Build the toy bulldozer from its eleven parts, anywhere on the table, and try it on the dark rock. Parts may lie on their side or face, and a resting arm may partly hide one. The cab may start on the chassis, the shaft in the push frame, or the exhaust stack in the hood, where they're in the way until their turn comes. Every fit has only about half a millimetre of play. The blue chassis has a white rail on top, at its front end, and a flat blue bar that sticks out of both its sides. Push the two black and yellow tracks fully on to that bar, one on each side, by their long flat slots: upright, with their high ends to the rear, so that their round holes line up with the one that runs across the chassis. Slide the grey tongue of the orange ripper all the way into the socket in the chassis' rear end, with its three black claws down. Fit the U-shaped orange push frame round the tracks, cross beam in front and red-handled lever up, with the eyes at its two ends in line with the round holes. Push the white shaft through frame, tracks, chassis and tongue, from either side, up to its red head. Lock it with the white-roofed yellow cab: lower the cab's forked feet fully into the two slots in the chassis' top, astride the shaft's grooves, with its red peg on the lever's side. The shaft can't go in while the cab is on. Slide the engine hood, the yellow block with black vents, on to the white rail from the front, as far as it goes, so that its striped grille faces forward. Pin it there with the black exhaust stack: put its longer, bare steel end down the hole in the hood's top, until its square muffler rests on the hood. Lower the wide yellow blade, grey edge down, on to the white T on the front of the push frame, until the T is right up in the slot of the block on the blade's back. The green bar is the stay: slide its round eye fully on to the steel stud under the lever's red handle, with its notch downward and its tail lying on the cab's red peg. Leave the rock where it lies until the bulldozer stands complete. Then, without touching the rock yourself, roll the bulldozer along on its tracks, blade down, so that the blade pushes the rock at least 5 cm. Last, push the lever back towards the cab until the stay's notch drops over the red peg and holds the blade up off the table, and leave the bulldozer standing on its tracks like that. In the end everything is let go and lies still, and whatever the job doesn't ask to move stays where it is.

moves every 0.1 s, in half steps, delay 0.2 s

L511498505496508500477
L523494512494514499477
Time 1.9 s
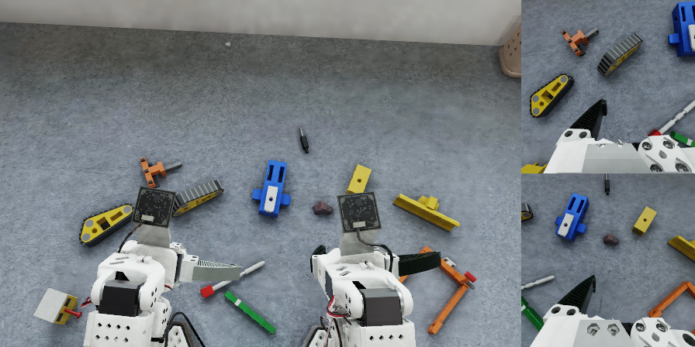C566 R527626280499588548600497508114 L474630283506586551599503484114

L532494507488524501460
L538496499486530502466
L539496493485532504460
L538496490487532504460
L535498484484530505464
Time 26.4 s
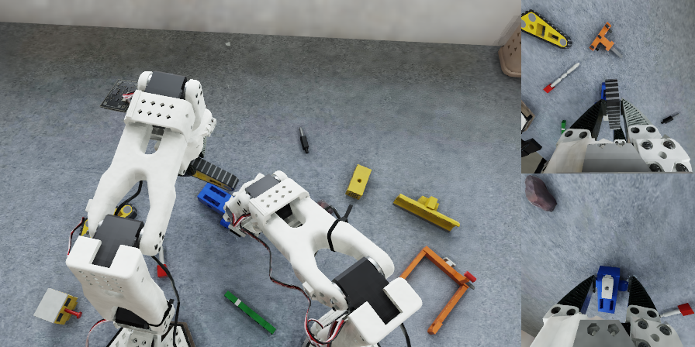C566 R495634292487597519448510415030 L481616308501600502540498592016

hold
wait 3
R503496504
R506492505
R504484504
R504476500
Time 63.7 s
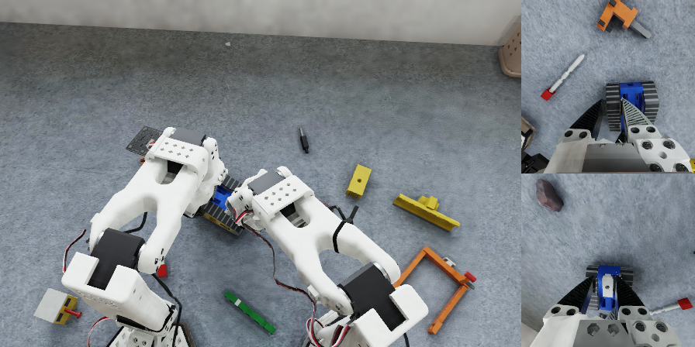C566 R495631293487597520447510416014 L483631299498600495550505586016

L503500504
hold
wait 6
L499498497500502500514
L497498492497504501506
L498498490496504500506
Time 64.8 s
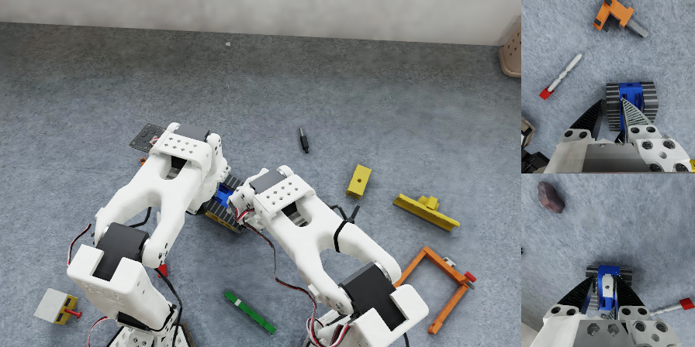C566 R496631293487597520446510417014 L484631299498600494550506586016

L496498489
L496482496497500501500
L495468502500500500500
L478480513501514498500
L461496520501530498500
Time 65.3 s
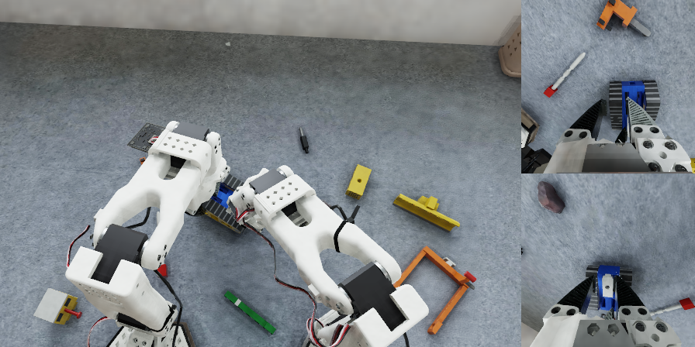C566 R496631293487597520446510417014 L484628299498600493550507586022

L452502520499532497496
L453504519498534499500
L453502519501532498500
L453502514500532500500
L470502505498518499500
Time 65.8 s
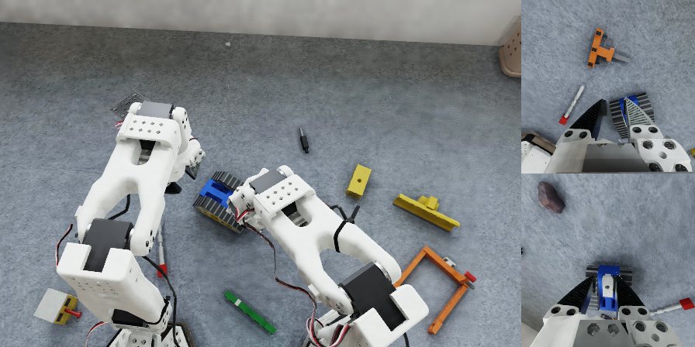C566 R496631293487597520446510417014 L474627306500600499574501567019

L473506504498514499500
L470506505500520500500
L468506506500518500500
L480504504500514500500
L485508499498512499500
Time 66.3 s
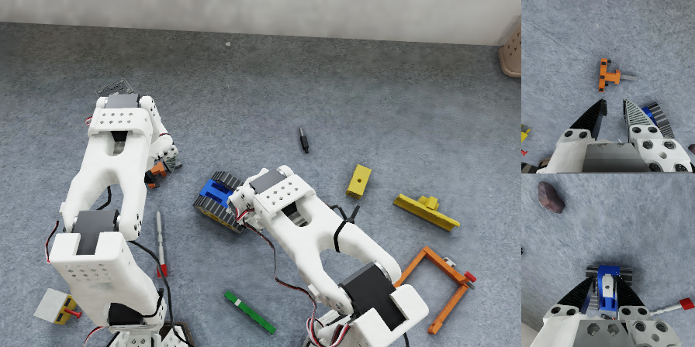C566 R496631293487597520446510417014 L467627308500600500585500552019

L487514495497514501500
L487516495497514501500
L487514494496514500500
L487516491496512500500
L490512493496506500500
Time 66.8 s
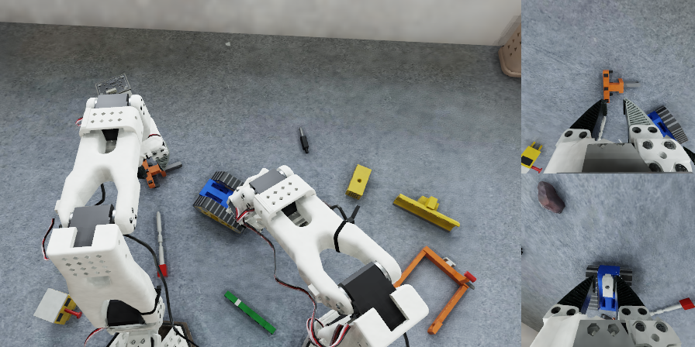C566 R496631293487597520446510417014 L465629310500600502591499541019

L496512491494502499500
L496508491
L496504494
L496504491
L496504491
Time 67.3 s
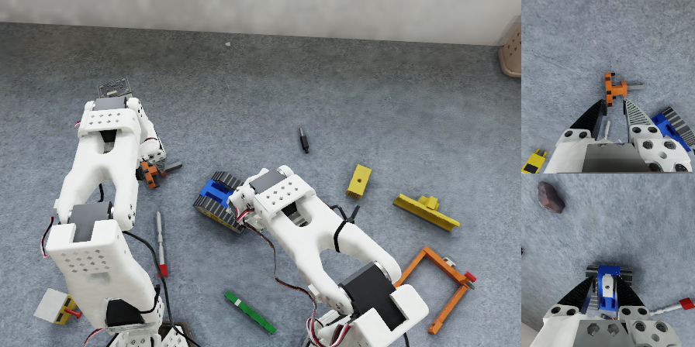C566 R496631293487597520446510417014 L464631310500600502592499539019

L496504494
L498502495
L498502495
hold
hold
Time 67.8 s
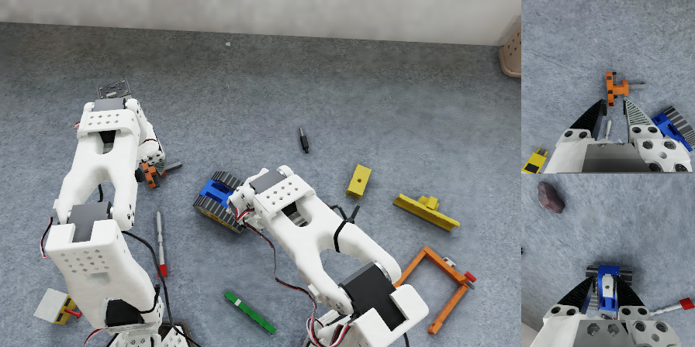C566 R496631293487597520446510417014 L464631309500600500592500539019

hold
hold
R502494505502502501490 L500510500
R503488508504502502490 L500518500500496500500
R500490513504506504490 L500520500
R495492518506510505490 L500518500
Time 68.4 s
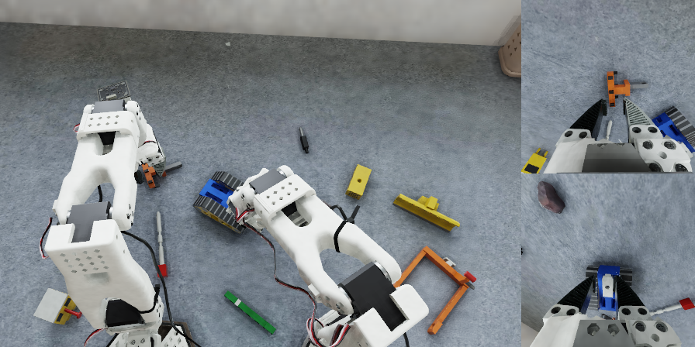C566 R496631293487597520446510417014 L464633309500600501592500539019

R496494516504508504490 L502512501
R500498513503508504490 L500508500
R500498518503510504490 L500506500
R501496516503508504490 L500504500
R499502511 L504502500500498500493
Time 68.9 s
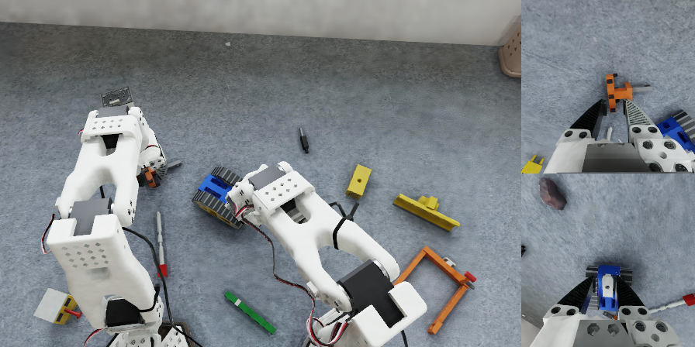C566 R495631295487597521443510419014 L464635309500600500592500539019

R501510507 L510498503500500500493
R501506507 L508500502500500500495
R502502505 L503500504500500500487
L504500502500500500488
L504500502500498500494
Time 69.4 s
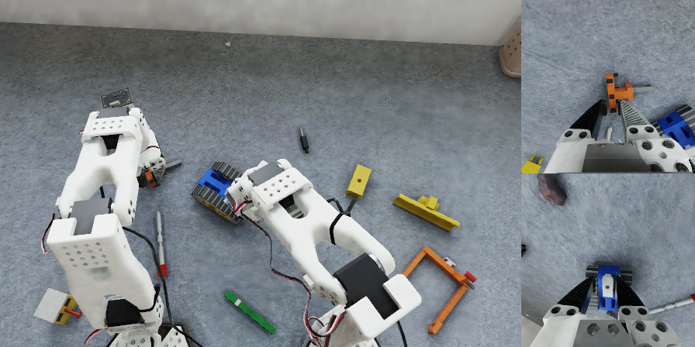C566 R495631297486596523442511419014 L464635309500600500592500539008

L504500502500500500494
R503500504 L504500502500500500494
hold
hold
hold
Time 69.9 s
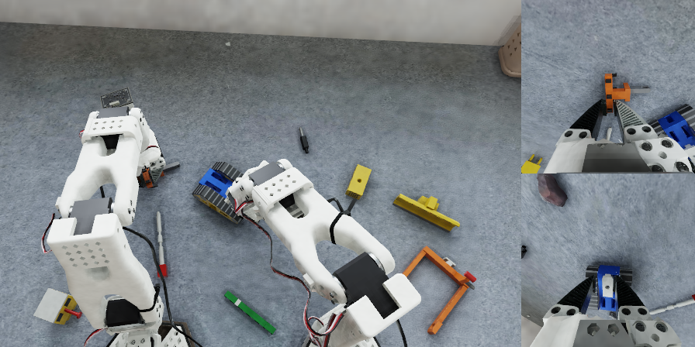C566 R495632297486596523441511420014 L464635309500600500592500540007

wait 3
L495486502502498501494
L491474504504494500494
L503484513502508501494
L516496522500520500494
L514500516500518500494
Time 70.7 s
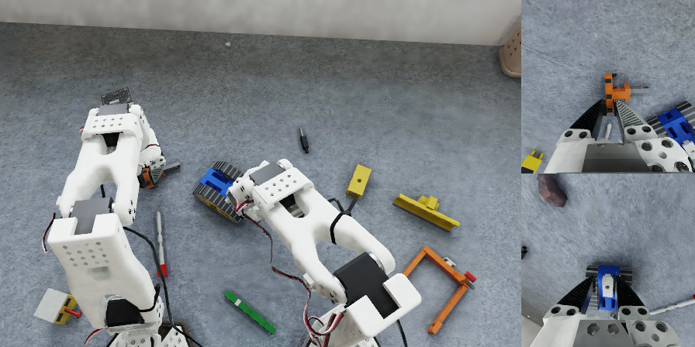C566 R495632297486596523441511420014 L464633310500600500592500540007

L504500506502556501494
L497498501502596501494
L497498501500608500494
L499498502500608500494
L504500509502568501494
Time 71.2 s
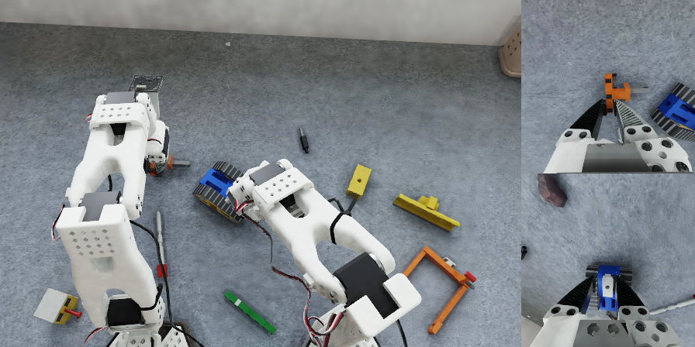C566 R495632297486596523441511420014 L466633311500600499598500478007

L511498514502526501494
L511498514500514500494
L505500512500512500494
L507498504502504501494
L511496496504498500494
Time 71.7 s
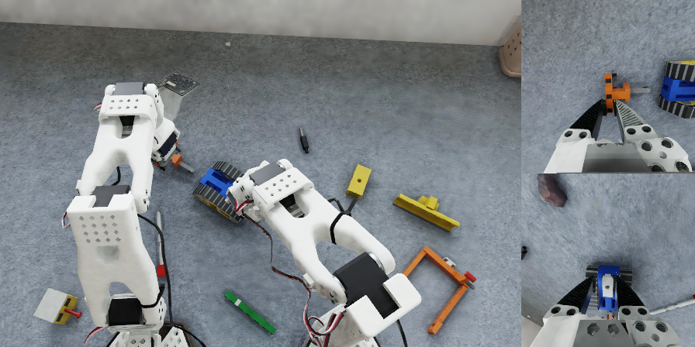C566 R495632297486596523441511420014 L468633314500600499585499448007

L508496497
L505498498
L505498498
L504498497
hold
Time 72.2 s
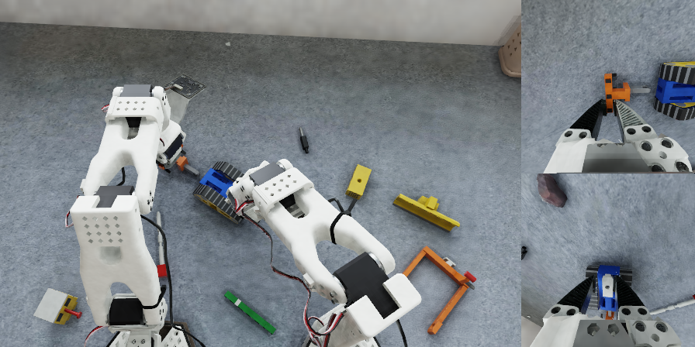C566 R495632297486596523441511420014 L470634312500600498585499447007

hold
L499496502
L499496502
hold
hold
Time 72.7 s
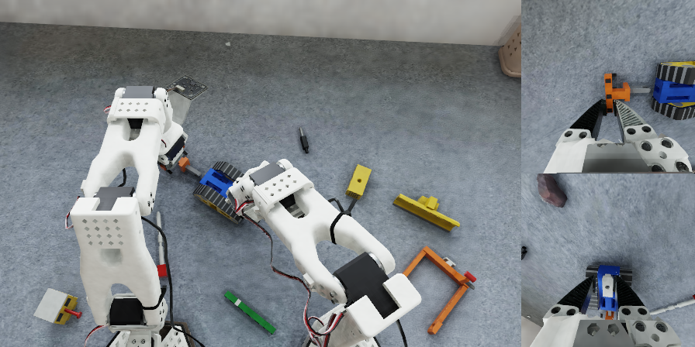C566 R495632297486596523441511420014 L470634312500600499585499447007

hold
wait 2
L504498500
L507496499503502499494
L508498497
L504500496
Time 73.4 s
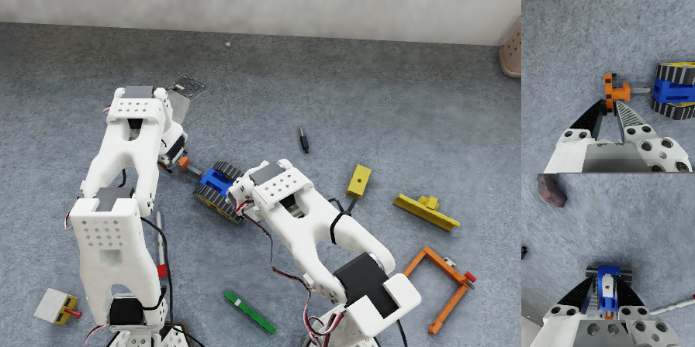C566 R495632297486596523441511420014 L470633312500600500585500447007

L506500496
L508500497
L506502496
L506502496
L510500494
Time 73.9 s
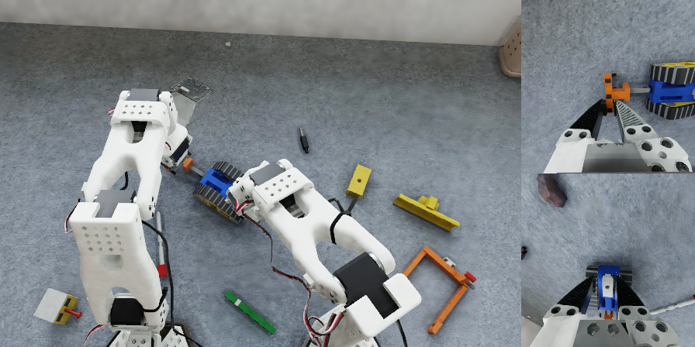C566 R495632297486596523441511420014 L472633311500600500585500447007

L512500490
L507500495
hold
hold
hold
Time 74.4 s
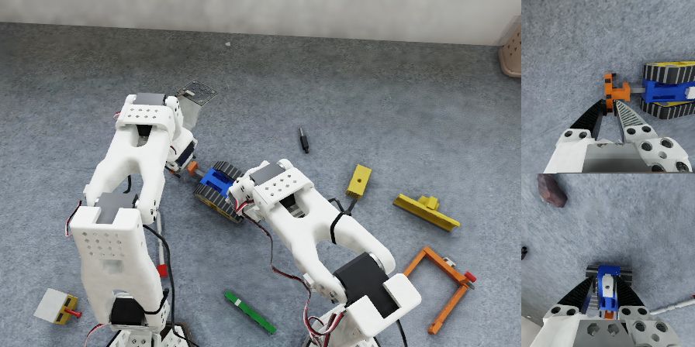C566 R495632297486596523441511420014 L473633310500600500585500447007

L509500496
L515500492497502501494
L513500493
L508500493
L511500492
L512500490
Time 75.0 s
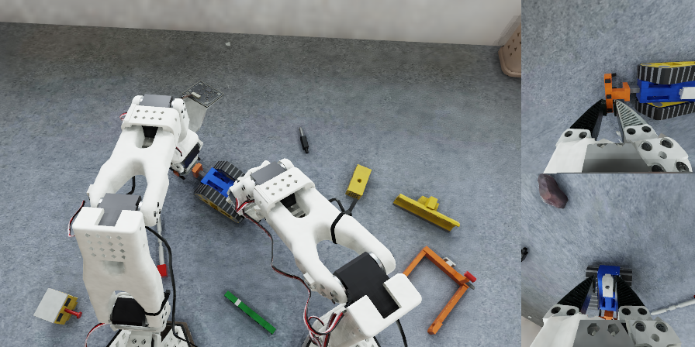C566 R495632297486596523441511420014 L475633309500600500584500446007

L511500492
L505500494
L507500495
L505500494
L504500496
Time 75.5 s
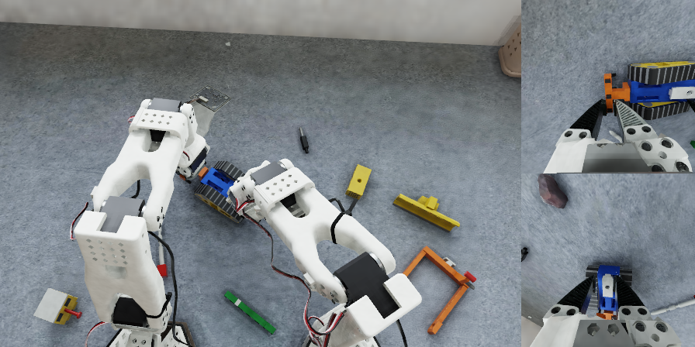C566 R495632297486596523441511420014 L477633308500600500585500447007

L504500496
L504500497
L504500497
L504500497
L504500497
L504500497
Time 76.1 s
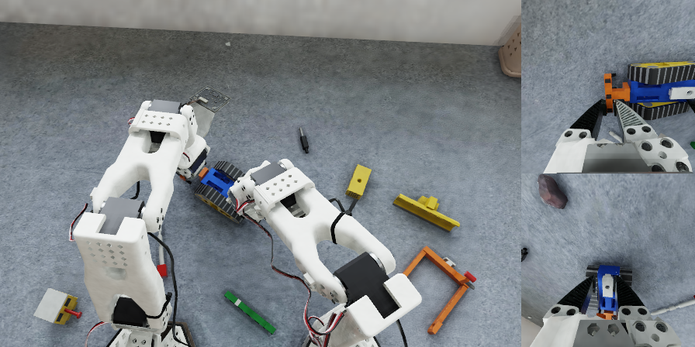C566 R495632297486596523441510420014 L477633308500600500585500447007

hold
L498502504
L495502506500504500494
L501502503
L505500498
L509498496
L505500498
L505500498
L505500498
L504500500
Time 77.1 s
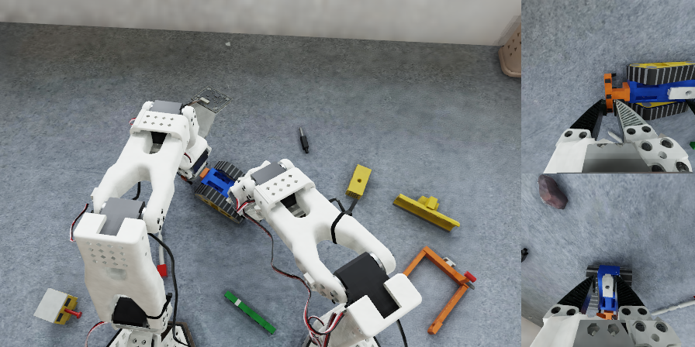C566 R496632297486596523440510420014 L478633308500600501584500446007

L504500500
L504502497
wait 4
R501498503502498501514
R505498503501498498506
R504496502501498498506
R508504493494500495500 L487498507503492499494
R512488490494500495500 L490498506502494501494
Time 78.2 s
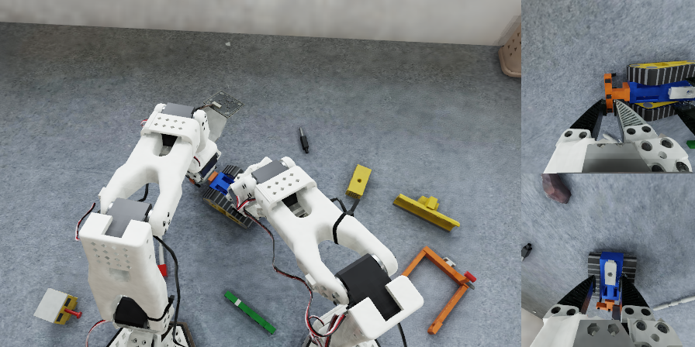C566 R495630298485595526440512421020 L481634307500600500581500442007

R513474487496500496500 L491500504
R534488504492514494500 L495500502
R558512518484528492500
R568518521482536491505
R566520515481536493505
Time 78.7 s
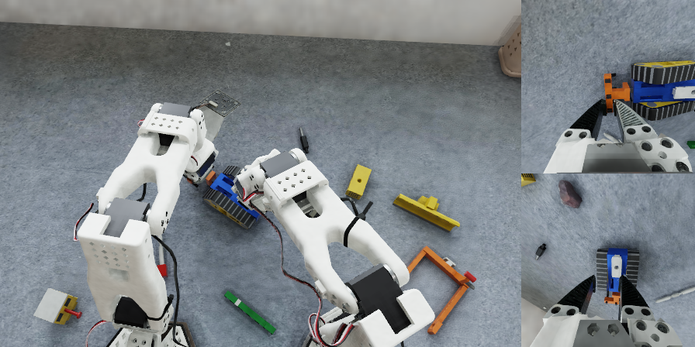C566 R500626301488596526432511427020 L480634307500600500583500444007

R567518514480536495506
R569518510480534495500
R542512501486554502500
R514508494491574509500
R501508489492580512500
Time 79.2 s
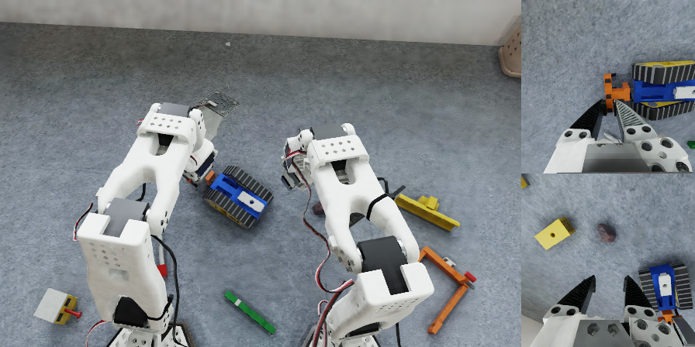C566 R515628306497598519411506456027 L480634307500600500583500444007

R504510488492580512500
R531512491487560504500
R558516496480538499500
R566516498480534499505
R554516491482528500505
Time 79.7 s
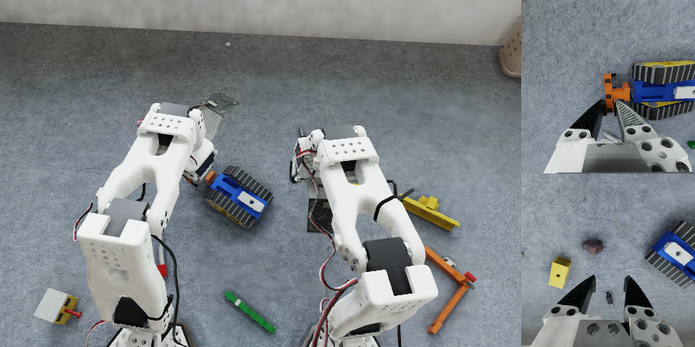C566 R521629307500599516401498513027 L480634307500600500583500444007

R543512490484522501500
R535512488486518502500
R530512488488516501500
R525512486486514502500
R521512486487512503500
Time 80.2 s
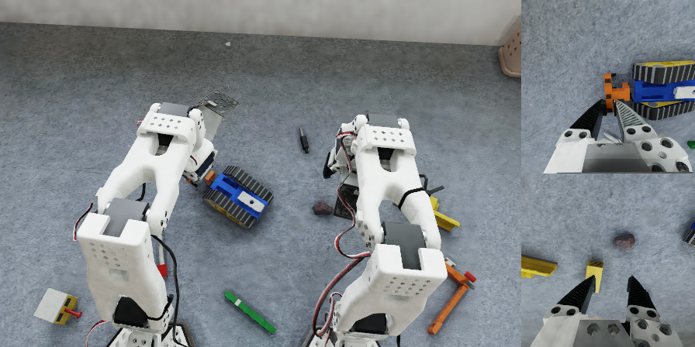C566 R531630308502600509405499531031 L480634307500600500583500444007

R518510487490510502500
R516510486488508501500
R515510488490508502500
R508510488490506502500
R502514487490502502500
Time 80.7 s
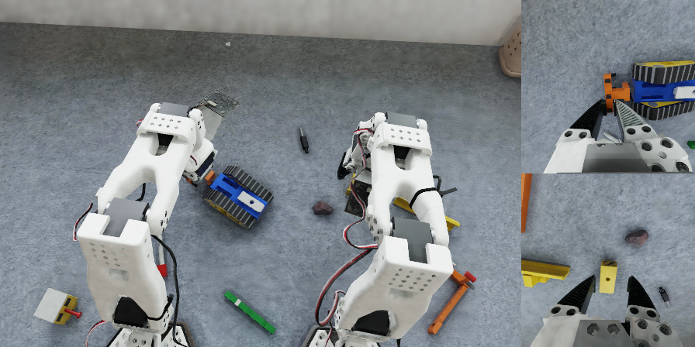C566 R536631307503600507408500539031 L480634307500600500583500444007

R500518487490502502500
R500514487492502503500
R500510487492502503500
R500512487492502503500
R501510489492502503500
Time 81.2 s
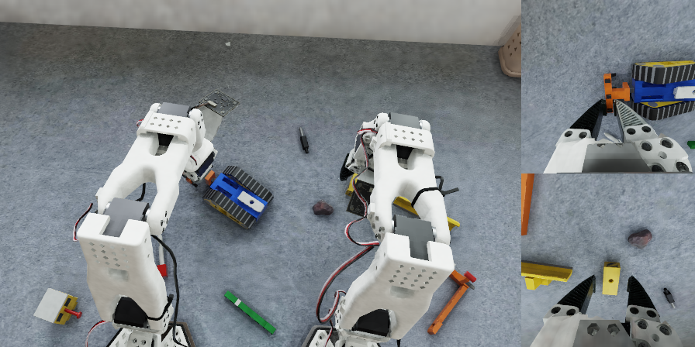C566 R536631307502600505408500539031 L480634307500600500583500444007

R501510489492500503500
R500508491
R500504496
R500502496
hold
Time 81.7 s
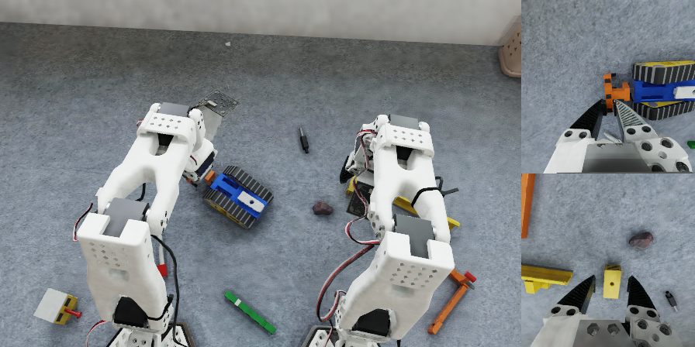C566 R536632306502600503408501540031 L480634307500600500583500444007

hold
hold
R496510498
R495516497498498499500
R493516496
R496514498
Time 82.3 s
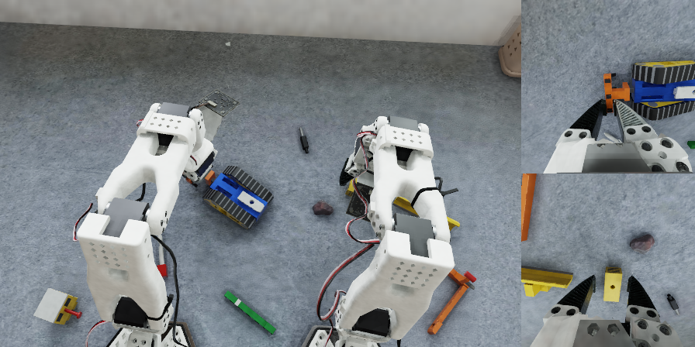C566 R536634305502600501408501540031 L480634307500600500583500444007

R496514500
R496510498
R498506499
R497506501
R494502504500498500495
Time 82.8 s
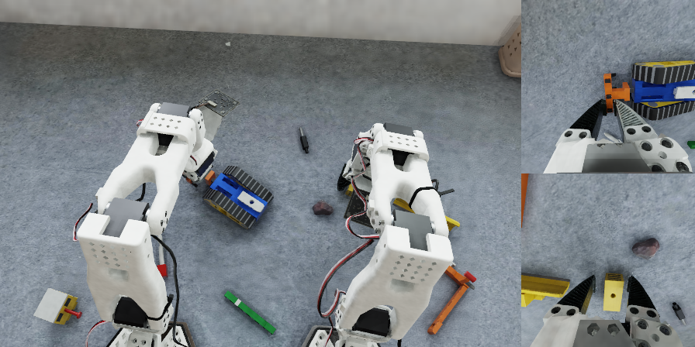C566 R536636305502600501408501540031 L480634307500600500583500444007

R494498504500498500495
R494498504500498500470
R496500504500500500472
R496500503502500501480
R496498503503498499480
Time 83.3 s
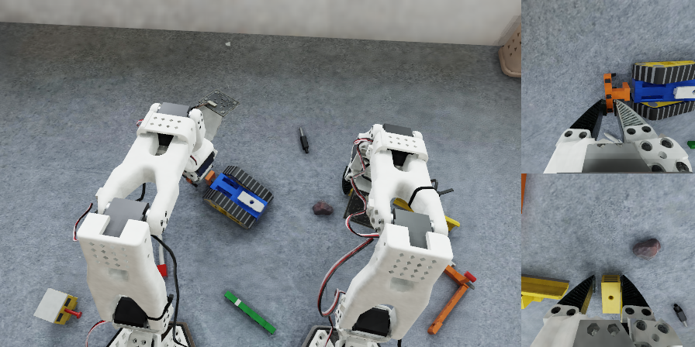C566 R536637305501600501409501540021 L480634307500600500583500444007

R495498502500498500480
hold
hold
hold
hold
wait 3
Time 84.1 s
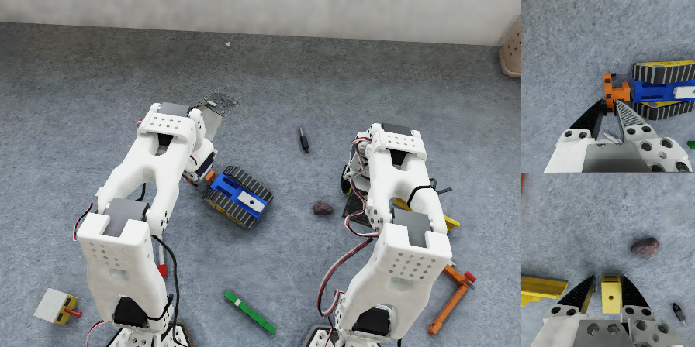C566 R536637305501600501408501540021 L480634307500600500583500444007

hold
R504488500
R509478500
R483472489500488500490
R457468478502476501490
R456478476498476499490
R456490471500474500490
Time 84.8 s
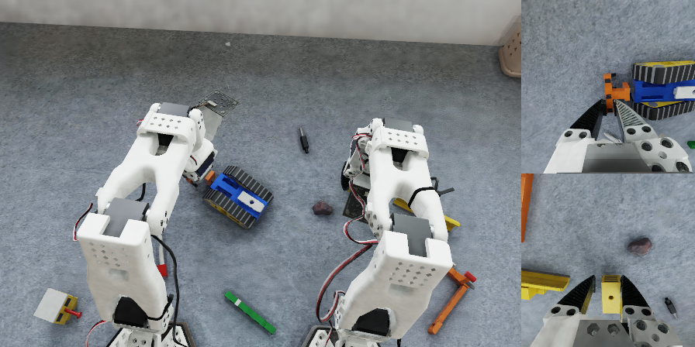C566 R531632304501600501406501534021 L480634307500600500583500444007

R448496465503468499490
R463500475502476501490
R490500493500446500490
R500498500499406502490
R502500501497394501490
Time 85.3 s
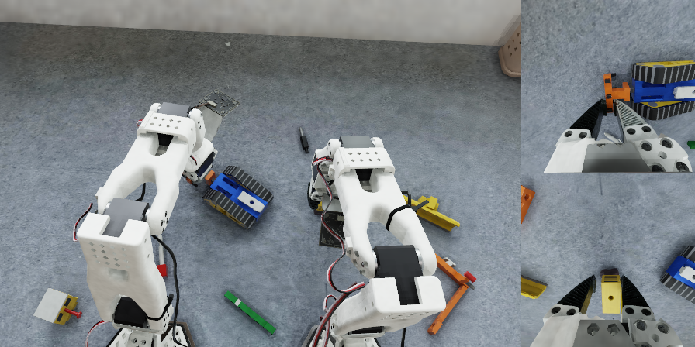C566 R522631297501600500400501502021 L480634307500600500583500444007

R502500501499394502490
R482500482500426500490
R465500467502460501490
R471500469502476501490
R481500475502482501490
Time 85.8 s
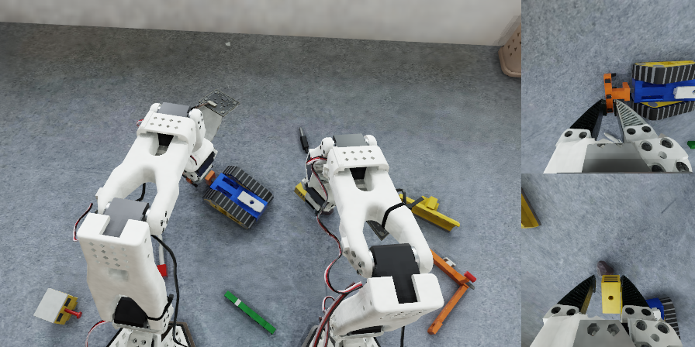C566 R518631293500600500426500433021 L480634307500600500583500444007

R483498476502484501490
R484500478502484501490
R488500483502486501490
R491500487502488501490
R494500490502492501490
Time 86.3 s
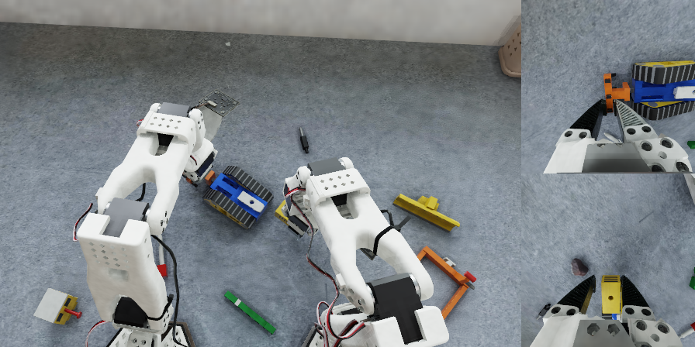C566 R514631288500600500435500424021 L480634307500600500583500444007

R492500498500498500490
R488500505
R491500504
R493500505
R493500505
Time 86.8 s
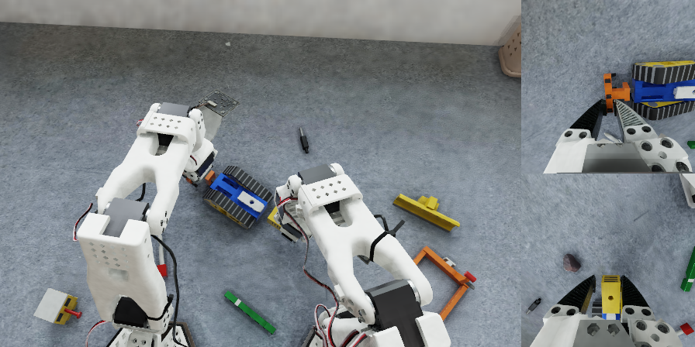C566 R512631287499600501439501421021 L480634307500600500583500444007

R495500506
hold
hold
hold
R498500504
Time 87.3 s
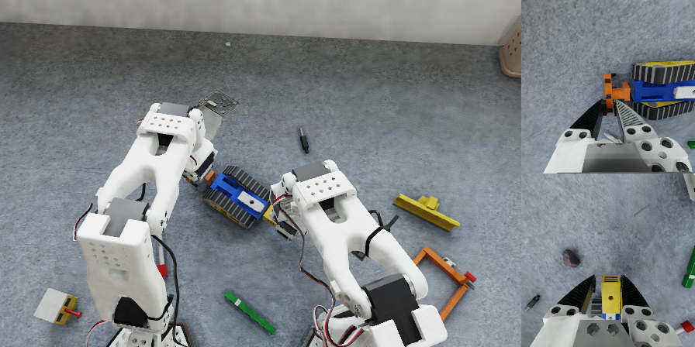C566 R511631288499600501439501421021 L480634307500600500583500444007

R496500504498500499490
R496500504
R496500503
R496500503
R494500504
R493500505
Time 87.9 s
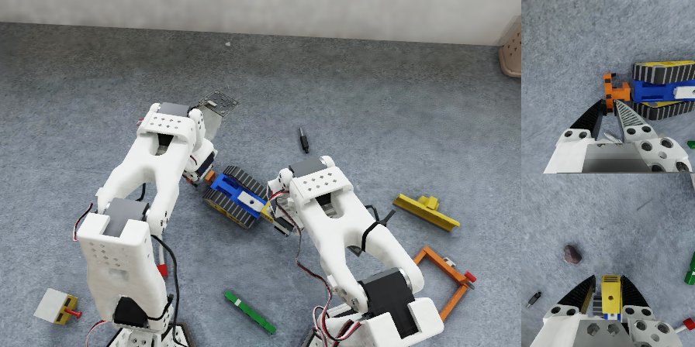C566 R510631289499600502439501421021 L480634307500600500583500444007

R495500506502500501490
R496500504
R496502503
R496502503
R496502503
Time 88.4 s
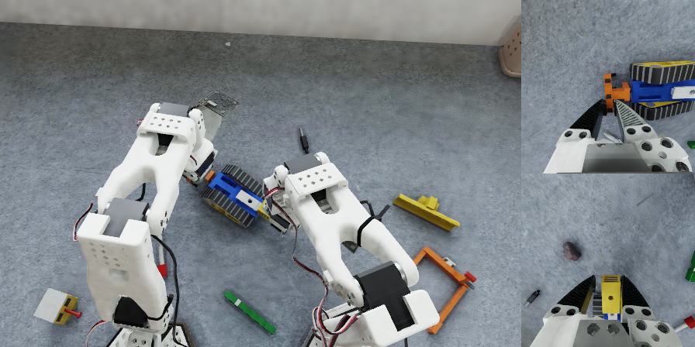C566 R509631290499600501438500421021 L480634307500600500583500444007

R494500504
R492500503498500499490
R493500501
R496498503
hold
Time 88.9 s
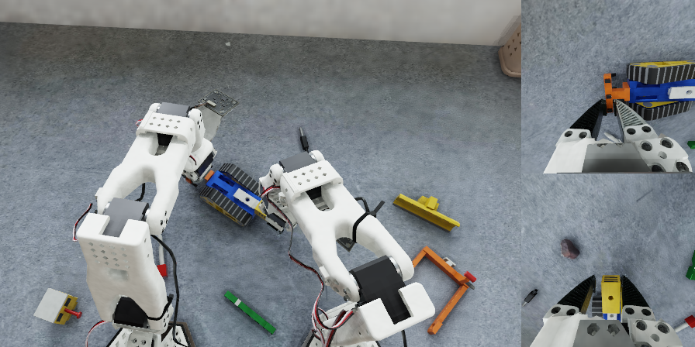C566 R508631290500600501438500421021 L479633307500600500583500445007

hold
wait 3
R500500504502502501490
R503500508504504502490
R508500502502502501490
R513500496
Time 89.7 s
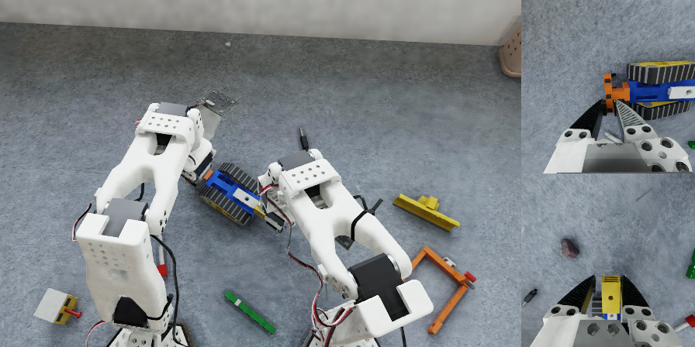C566 R508631290500600500438500421021 L479633307500600500583500445007

R514502494
R515502492
R518500491
R517500493
R511502496
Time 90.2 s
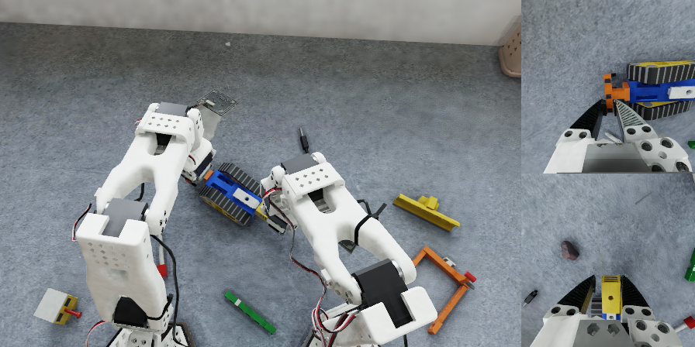C566 R509631289499600501438500421021 L479633307500600500583500445007

R507502499
R507502499
R507502499
R507502499
R505500498
